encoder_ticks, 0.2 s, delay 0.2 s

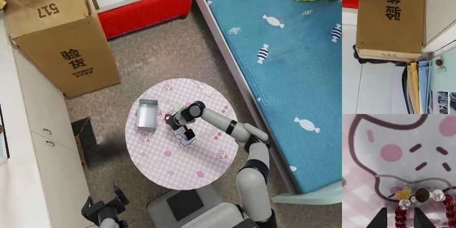R joints -25 36 -34 -98 -87 -60 -54, 473 -136 16, 26 3 -96, -13 99 0, 19. L joints 52 70 126 -142 5 -66 -68, 281 259 378, 78 -1 -62, -3 100 -4, 89. Camera 159 65 1291, 27 -15 -95, -48 -88 0
1762,2458,1667,935,1062,1360,1437,19,2636,2850,3478,435,2107,1294,1279,89

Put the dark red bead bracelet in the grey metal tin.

1764,2454,1668,941,1054,1359,1444,0,2636,2850,3478,435,2107,1294,1279,89
